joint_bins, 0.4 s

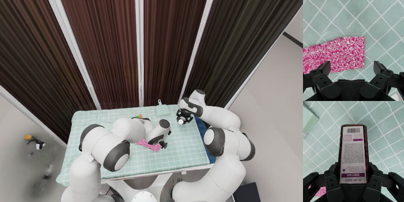R joints -39 34 36 -105 -7 124 -19, 607 -282 121, -13 25 -96, -49 -86 -16, 55. L joints -22 22 -17 -128 20 147 -63, 418 -83 67, 3 7 -100, -60 -80 -8, 85. Camera -50 -20 1161, 64 0 -77, 2 -100 2

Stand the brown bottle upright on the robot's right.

126 146 127 159 144 61 133 44 121 141 136 132 137 137 116 195
